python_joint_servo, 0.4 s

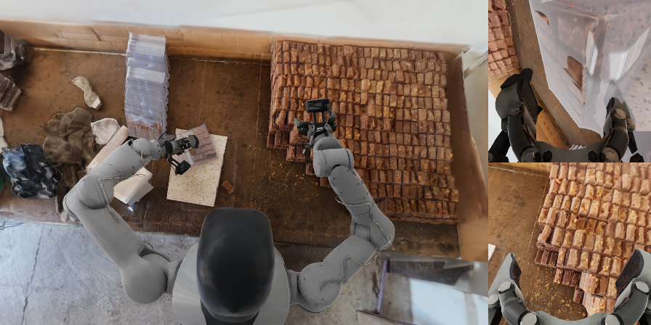R joints -17 -42 53 -110 -36 31 80, 557 -229 330, 81 14 -57, 19 -98 3, 121. L joints 152 47 -111 -82 87 20 32, 498 238 51, 34 -68 -64, -29 57 -76, 81. Camera 143 -26 1290, 23 2 -97, 8 -100 0
right.servo_j([-0.302, -0.733, 0.918, -1.923, -0.633, 0.540, 1.388])
right.gripper.move(0.121)
left.servo_j([2.645, 0.818, -1.933, -1.429, 1.523, 0.342, 0.556])
left.gripper.move(0.081)

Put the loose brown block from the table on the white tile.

left.servo_j([2.577, 0.842, -1.891, -1.463, 1.546, 0.251, 0.543])
left.gripper.move(0.086)
